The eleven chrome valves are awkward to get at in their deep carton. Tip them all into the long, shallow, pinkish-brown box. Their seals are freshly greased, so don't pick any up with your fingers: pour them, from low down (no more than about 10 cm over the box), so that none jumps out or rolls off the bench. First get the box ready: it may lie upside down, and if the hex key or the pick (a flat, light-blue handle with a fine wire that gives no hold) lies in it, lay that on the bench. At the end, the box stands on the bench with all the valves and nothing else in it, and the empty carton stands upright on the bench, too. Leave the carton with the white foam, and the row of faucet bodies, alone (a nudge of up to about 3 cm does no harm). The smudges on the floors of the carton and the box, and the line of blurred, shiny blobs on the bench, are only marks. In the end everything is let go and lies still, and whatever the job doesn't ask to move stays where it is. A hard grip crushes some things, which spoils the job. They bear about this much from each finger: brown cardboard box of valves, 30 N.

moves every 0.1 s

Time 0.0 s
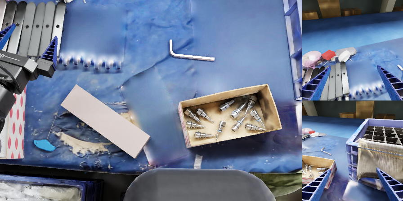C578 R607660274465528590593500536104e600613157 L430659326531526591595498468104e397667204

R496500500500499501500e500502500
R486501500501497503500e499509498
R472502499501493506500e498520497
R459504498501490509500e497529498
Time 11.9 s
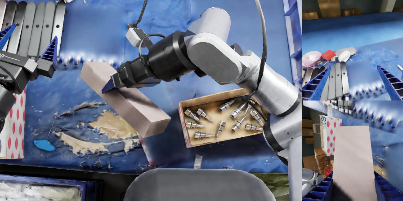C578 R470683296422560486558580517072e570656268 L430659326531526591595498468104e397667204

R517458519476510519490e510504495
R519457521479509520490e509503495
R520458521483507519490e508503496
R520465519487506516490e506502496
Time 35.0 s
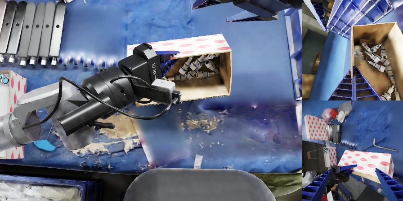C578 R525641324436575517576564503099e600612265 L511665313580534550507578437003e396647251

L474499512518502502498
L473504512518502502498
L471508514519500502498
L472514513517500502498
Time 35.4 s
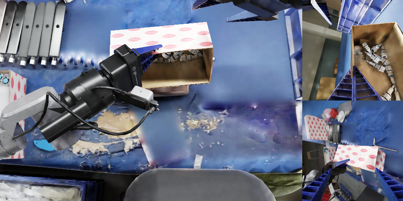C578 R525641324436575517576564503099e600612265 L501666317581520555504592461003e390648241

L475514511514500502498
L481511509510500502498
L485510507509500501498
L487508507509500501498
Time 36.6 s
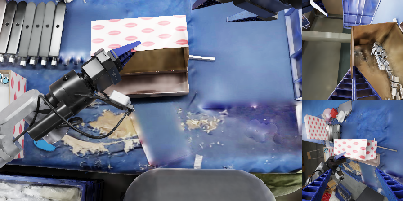C578 R525641324436575517576564503099e600612265 L490672322582505557502599489003e390655231

L496503502
L498502501
L499502500
L499502500
L499502501
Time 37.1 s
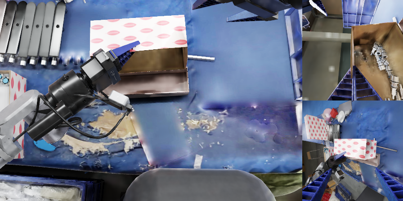C578 R525641324436575517576564503099e600612265 L489672322582505557501599489003e390655231

hold
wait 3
L500500497503500501498
L499499494506500501498
L499498488510500500498
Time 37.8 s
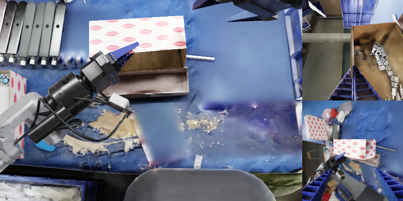C578 R525641324436575517576564503099e600612265 L489672321582502558499600497003e391657228

L500498484514500500498
L500499482515500500498
L499500484515499500498
L499501486513499500498e517522475
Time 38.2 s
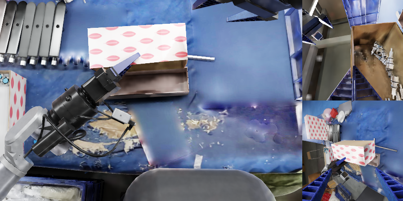C578 R525641324436575517576564503099e600612265 L489671314582490557498598520003e396666219

L499501487511500500498e518520477
L498500490509500500498
L499501491508500499497
L499502492507500499498
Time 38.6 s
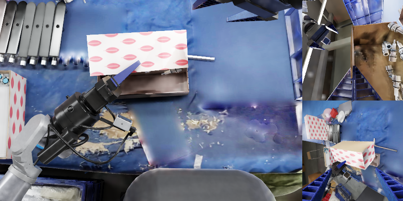C578 R525641324436575517576564503099e600612265 L489671309582482554498594534003e402672212

L499502493505500500498
L499502494505500500498e516512487
L500501494505500500498e520514486
L498501496504499499498
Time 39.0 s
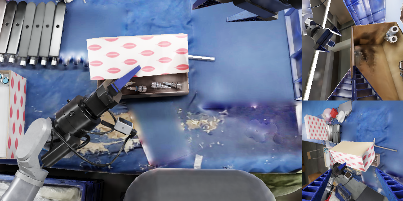C578 R525641324436575517576564503099e600612265 L490671307582477552498590543003e408676208

L499501495504500500498
L500501494504500500498
L499502495503499500498e516509490
L499503495503499500498e519510489
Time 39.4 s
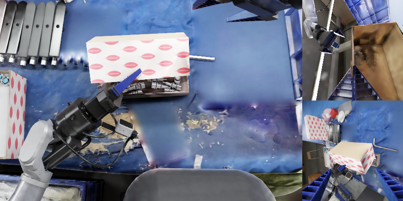C578 R525641324436575517576564503099e600612265 L490670305582473550498587550003e412679206

L498501496504499500498
L499501495504500501498
L500500494504500500498
L500500495505500500498e520509493
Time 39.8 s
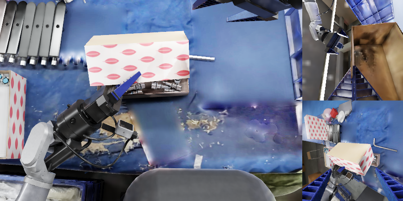C578 R525641324436575517576564503099e600612265 L490669302583470548497582557003e416681204

L500500495505500501498e523510493
L498500498
L499501498501500500498
L500501498
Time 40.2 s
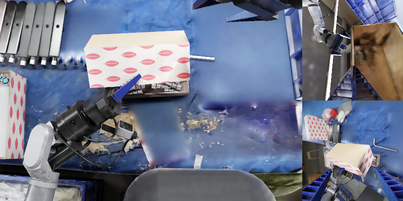C578 R525641324436575517576564503099e600612265 L490668301583468546497579561003e421683203

L500503500e507502497
L500503500e507502497
L499502500
hold
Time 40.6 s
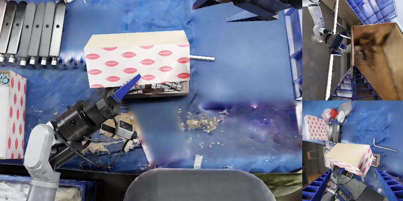C578 R525641324436575517576564503099e600612265 L490668301583468546497579561003e422683203

hold
hold
hold
hold
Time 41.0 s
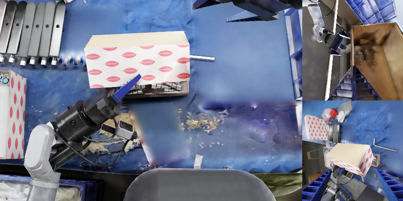C578 R525641324436575517576564503099e600612265 L490668301583468546497579561003e422683202

hold
hold
L500499503497500500498
L500498505494500500498
L500495509490500499498
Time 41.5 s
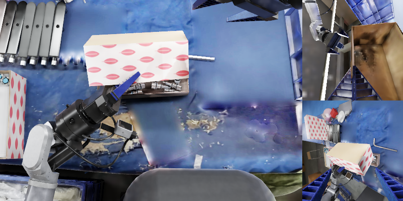C578 R525641324436575517576564503099e600612265 L489668303582471549497584554003e420682203

L501494512485500498498e485494503
L502494515483500499498
L502493516483500500498
L502494517483501500498
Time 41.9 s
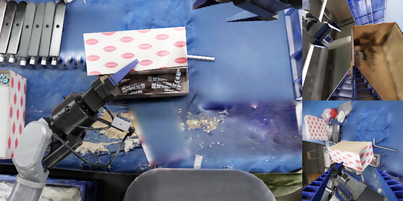C578 R525641324436575517576564503099e600612265 L489667310581484556499596529003e410677207

L502495517483501500498
L502497518483501500498
L503499517483501500498
L505501515483500500498
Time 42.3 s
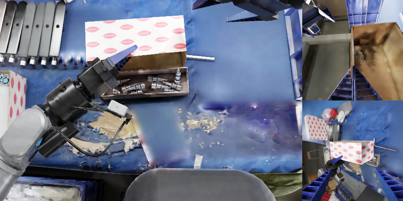C578 R525641324436575517576564503099e600612265 L488667319581499559500600502003e395664221

L507501512483500500498
L514497504482501500498
L520493498482500500498
L526490490483500500498
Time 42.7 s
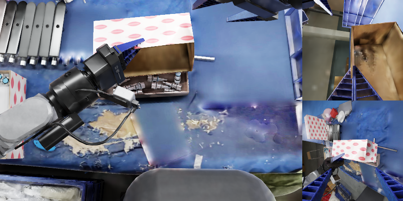C578 R525641324436575517576564503099e600612265 L494666321580514558502596473003e387643239

L528488486483500500498
L528488486483499500498
L528489487483499500498
L528493486483500499498
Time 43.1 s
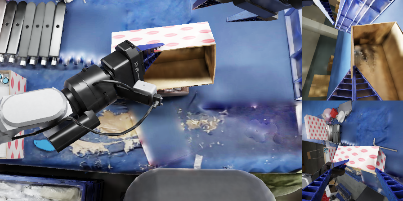C578 R525641324436575517576564503099e600612265 L505663316579529554505585447003e391625254

L526496487483499499498
L526500487482499499498
L526502487483499499498
L525508488483498498498
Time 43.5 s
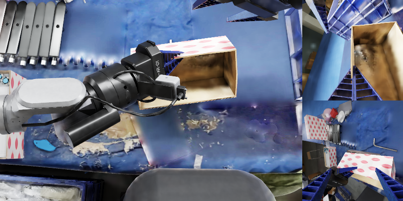C578 R525641324436575517576564503099e600612265 L516664310579540546509567426003e398619263

L524513488482498498498
L523519488482498499498
L523521489482498499498
L513513493490499499498
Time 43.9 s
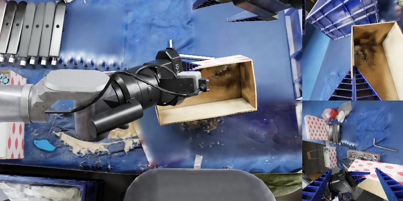C578 R525641324436575517576564503099e600612265 L525671305579549537512546412003e407621271

L513512494490499499498e511511507
L520520488484498498498
L524522486482498497498
L522522486482497497498
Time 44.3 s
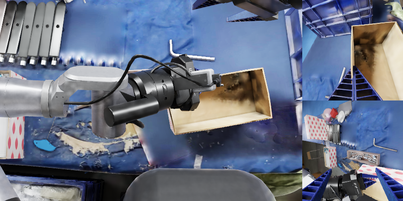C578 R525641324436575517576564503099e600612265 L534678300581553527516524404003e414627274

L513514492489498499498
L511517492491499499498
L514522491489499498498
L513523489489499499498
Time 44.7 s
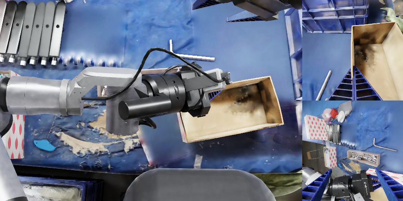C578 R525641324436575517576564503099e600612265 L540686296582554520518508402003e419632276

L508520495492499499498
L506518495494499499498
L503517497496499500498
L503512497
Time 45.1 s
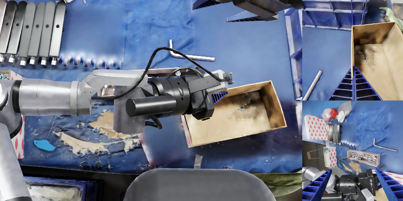C578 R525641324436575517576564503099e600612265 L543692294582554517519501402003e422637276

L501511499
L500510499499500500498
L499509500
L499508499
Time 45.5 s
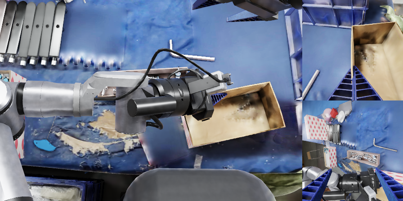C578 R525641324436575517576564503099e600612265 L543696294582554516520500402003e422639276

L499507499
L500506499
L500507500
L500505499
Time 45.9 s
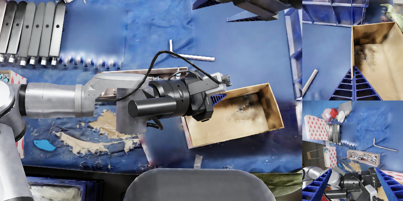C578 R525641324436575517576564503099e600612265 L543698294582554516520500402003e423640275

L499503500
hold
hold
L499501499500500501534
L499501499500500501534
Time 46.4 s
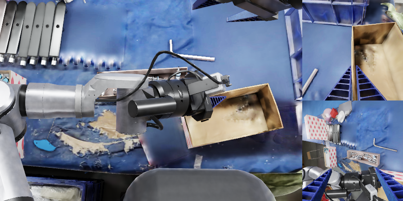C578 R525641324436575517576564503099e600612265 L543698294582555517520500402021e423641275

L500500499500500500524
L500500499500500500505
hold
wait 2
L498494500
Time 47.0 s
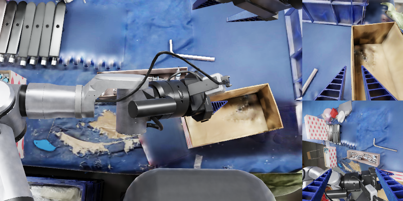C578 R525641324436575517576564503099e600612265 L543698294582555516520500402035e422640275

L497489500
L493476500
L490466499
L490462499
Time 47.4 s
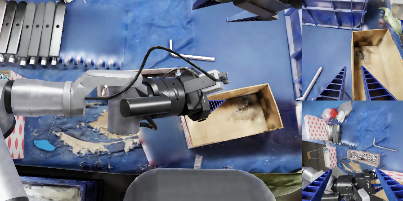C578 R525641324436575517576564503099e600612265 L539688293582555516520499402035e419633276

L490463499
L492472499
L495481500
L498491499
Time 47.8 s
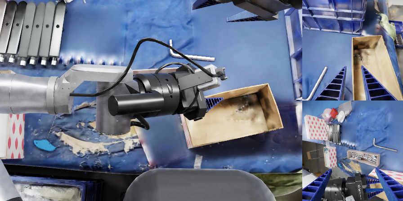C578 R525641324436575517576564503099e600612265 L536679292582555516520499402035e415625275

L500496501
hold
hold
hold
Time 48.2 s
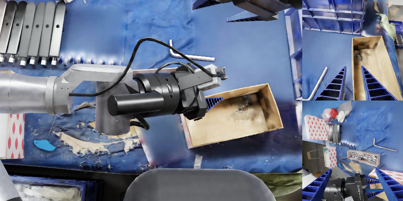C578 R525641324436575517576564503099e600612265 L536678292582555516520499402035e415625275

hold
hold
hold
hold
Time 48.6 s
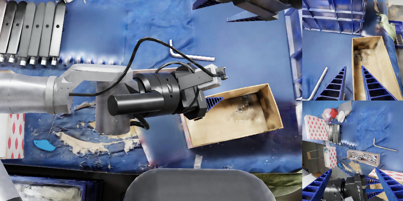C578 R525641324436575517576564503099e600612265 L536678292582555516520499402035e415625275

hold
hold
hold
hold
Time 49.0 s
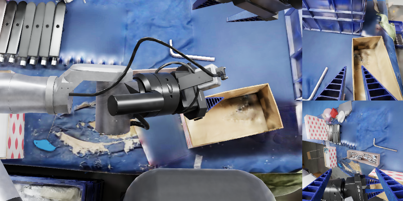C578 R525641324436575517576564503099e600612265 L536678292582555516520499402035e415625275

done
